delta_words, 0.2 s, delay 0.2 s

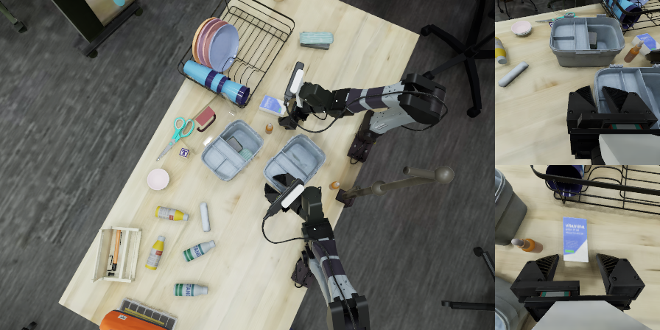R 131 1212 453, -62 75 23, 34 0 94, 87. L 77 1150 160, -61 51 61, 71 1 70, 30. Camera 1244, -1 98 19, 100 1 0

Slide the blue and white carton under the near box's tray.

R left 3 up 2 near 1 tipaway 0 open 1 L left 1 down 2 near 1 tipaway 0 open 1
